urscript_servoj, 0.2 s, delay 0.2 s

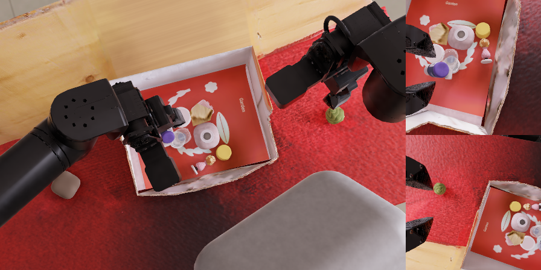R joints -56 -60 76 -134 23 57 86, 346 -221 182, 0 0 -100, 97 24 0, 45. L joints -62 38 -91 -92 -37 -21 -59, 386 63 55, 2 -17 -98, -10 98 -18, 40. Camera 152 61 1158, 18 -6 -98, -32 -95 0
servoj([-0.9695, -1.0530, 1.3203, -2.3328, 0.4065, 0.9972, 1.4975]) # right
rq_move(132) # right
servoj([-1.0853, 0.6552, -1.5926, -1.6061, -0.6378, -0.3675, -1.0320]) # left
rq_move(145) # left

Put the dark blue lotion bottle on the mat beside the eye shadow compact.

rq_move(131) # right
servoj([-1.0715, 0.6431, -1.6010, -1.5901, -0.6508, -0.3574, -1.0216]) # left
rq_move(255) # left
